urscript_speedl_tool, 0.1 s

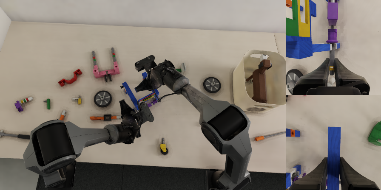R 36 791 366, -14 96 24, 87 0 49, 18. L -46 838 249, -1 85 53, 41 49 -77, 8. Camera 878, 0 93 37, 100 0 0

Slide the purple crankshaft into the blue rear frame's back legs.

speedl(in_tool([0.003, 0.006, 0.004, 0.00, 0.00, 0.00]), a=5) # right
rq_move(255) # right
speedl(in_tool([0.000, 0.000, 0.000, 0.02, -0.02, 0.03]), a=5) # left
rq_move(255) # left
